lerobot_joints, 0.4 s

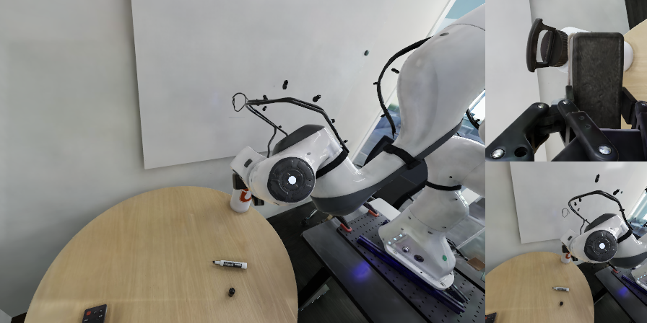R joints 79 26 -10 -115 -51 117 31, 352 451 288, 65 -41 -64, -65 13 -75, 48. Camera -10 800 671, 66 -53 -54, -50 -84 21
{"j1.pos": 78.9, "j2.pos": 26.1, "j3.pos": -10.0, "j4.pos": -115.0, "j5.pos": -51.0, "j6.pos": 116.8, "j7.pos": 31.0, "grip.pos": 56}

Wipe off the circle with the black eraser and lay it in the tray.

{"j1.pos": 79.3, "j2.pos": 26.8, "j3.pos": -19.6, "j4.pos": -117.9, "j5.pos": -80.4, "j6.pos": 114.4, "j7.pos": 38.3, "grip.pos": 10}
